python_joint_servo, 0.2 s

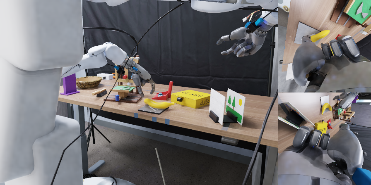R joints -103 -72 56 -85 40 -16 65, 407 -466 312, -8 91 -41, -69 25 68, 51, tips -50 -136 237, -49 -196 237, -20 -146 137, 1 -147 132, 19 -153 122. L joints 57 11 54 -121 101 18 -59, 383 -122 78, 5 -5 -100, 98 -21 6, 57, tips -41 137 235, -40 204 236, -8 146 136, 12 148 131, 31 154 121. Camera -554 -615 336, 85 48 -23, 50 -87 1
right.servo_j([-1.802, -1.257, 0.976, -1.482, 0.702, -0.275, 1.126])
right.gripper.move(0.051)
right.move_thumb(-0.050, -0.136, 0.237)
right.move_index(-0.049, -0.196, 0.237)
right.move_middle(-0.020, -0.146, 0.137)
right.move_ring(0.001, -0.147, 0.132)
right.move_little(0.019, -0.153, 0.122)
left.servo_j([0.994, 0.198, 0.948, -2.103, 1.758, 0.309, -1.026])
left.gripper.move(0.057)
left.move_thumb(-0.041, 0.137, 0.235)
left.move_index(-0.040, 0.204, 0.236)
left.move_middle(-0.008, 0.146, 0.136)
left.move_ring(0.012, 0.148, 0.131)
left.move_little(0.031, 0.154, 0.121)

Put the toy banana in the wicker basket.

right.gripper.move(0.050)
right.move_thumb(-0.050, -0.136, 0.238)
right.move_index(-0.049, -0.197, 0.237)
left.servo_j([0.963, 0.156, 0.954, -2.052, 1.742, 0.295, -1.040])
left.gripper.move(0.060)
